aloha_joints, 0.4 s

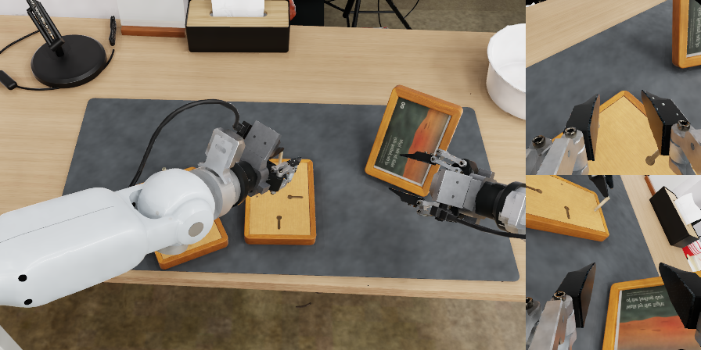R joints 22 26 -70 91 37 12 -19, 630 -184 132, 61 67 -42, 72 -27 64, 55. L joints -22 -54 73 -87 -93 11 -16, 696 -12 91, 71 -51 -49, -59 -81 -1, 38. Camera 78 17 841, 61 2 -79, 3 -100 0
[-0.389, -0.940, 1.278, -1.514, -1.632, 0.185, -0.283, 0.37, 0.379, 0.446, -1.216, 1.593, 0.648, 0.215, -0.335, 0.55]

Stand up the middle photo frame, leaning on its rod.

[-0.374, -0.911, 1.284, -1.571, -1.609, 0.144, -0.385, 0.37, 0.262, 0.454, -1.211, 1.682, 0.304, 0.297, -0.087, 0.55]
